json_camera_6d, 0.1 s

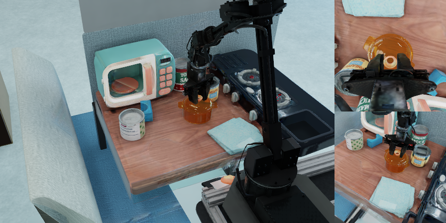R 85 -42 992, 2 79 61, -82 36 -44, 23. Camera 656, 0 -78 -63
{"arm": {"position": [0.085, -0.042, 0.992], "rotation": [0.571, 0.494, -0.656, -0.821, 0.359, -0.443], "gripper": 0.023}}

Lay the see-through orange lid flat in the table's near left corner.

{"arm": {"position": [0.083, -0.069, 0.977], "rotation": [0.571, 0.516, -0.638, -0.821, 0.366, -0.438], "gripper": 0.000}}
